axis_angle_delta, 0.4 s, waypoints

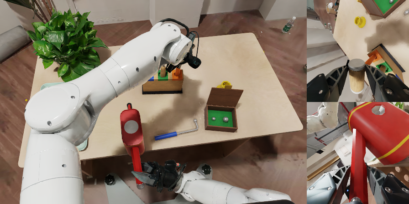R 238 117 32, 25 88 40, 77 6 -63, 33. L 602 -97 234, 49 -35 -80, -53 60 -60, 38. Camera 93 63 817, 48 -4 -88, -8 -100 0

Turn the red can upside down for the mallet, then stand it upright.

right position: 0.0 0.0 0.0; rotation: 0.58 0.80 -0.14 0.1; gripper: 0.0
left position: 0.1 0.1 -4.5; rotation: 0.79 -0.62 -0.04 0.2; gripper: 0.0
